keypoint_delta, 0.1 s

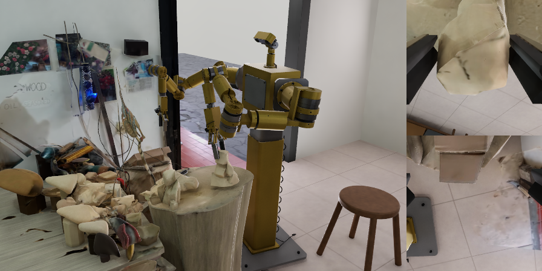R -260 755 2179, -2 100 -2, -36 1 93, 91. L 79 652 1512, 18 94 -27, 49 15 86, 59. Camera 841, 0 34 94, 100 0 0

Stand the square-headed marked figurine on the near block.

R500500500 L517504509478494462516506535
